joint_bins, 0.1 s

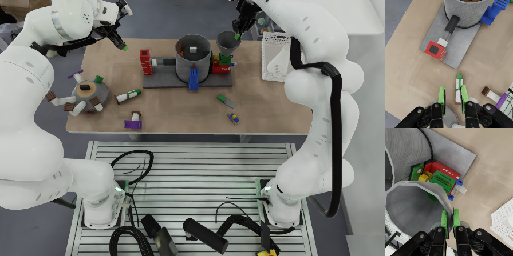R joints 9 28 8 -68 9 91 -16, 645 -203 221, -13 20 -97, 52 -82 -24, 6. L joints -4 -21 -3 -123 -17 117 57, 504 287 302, 22 -29 -93, -84 -55 -3, 22. Camera -192 25 1009, 43 -2 -91, 0 -100 2

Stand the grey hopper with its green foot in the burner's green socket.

128 128 128 126 128 130 128 0 128 128 128 128 128 128 128 66
